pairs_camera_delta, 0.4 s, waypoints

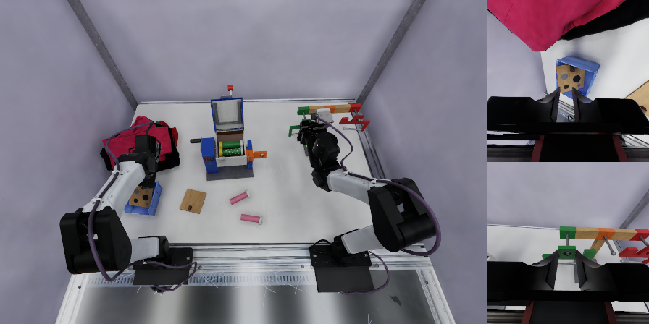R 234 -141 834, -4 -86 51, 100 -7 -4, 34. L -379 83 833, -46 19 87, 88 20 43, 26. Camera 860, -2 -51 -86

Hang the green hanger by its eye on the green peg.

R: position x=+0 y=+0 z=-1 rotation rx=+0.2 ry=+0.0 rz=+0.1 grip=-34 | L: position x=-4 y=-21 z=-24 rotation rx=+2.4 ry=-1.3 rz=+0.7 grip=+1
